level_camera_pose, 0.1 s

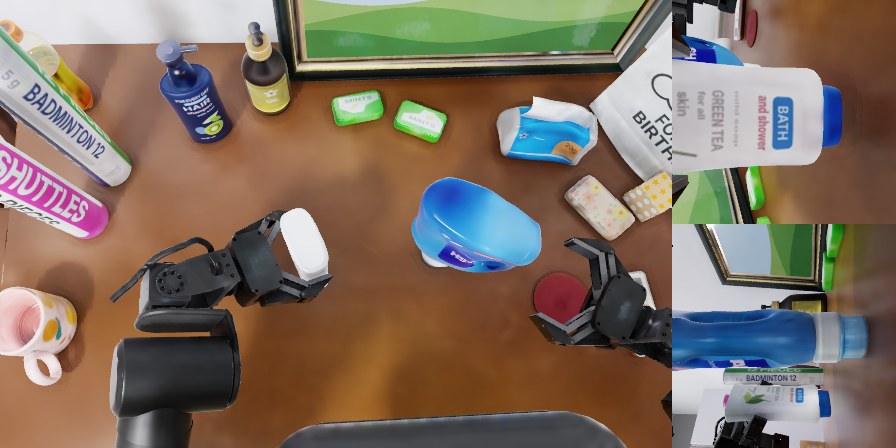R 275 661 112, -86 -1 50, -50 -1 -86, 107. L -31 671 145, 78 50 37, -43 0 90, 83. Camera 827, 0 97 26, 100 0 0
R569665278414499550450499414107 L492668286578550537457500590083

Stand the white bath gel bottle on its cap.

L492669286578550537457500590042
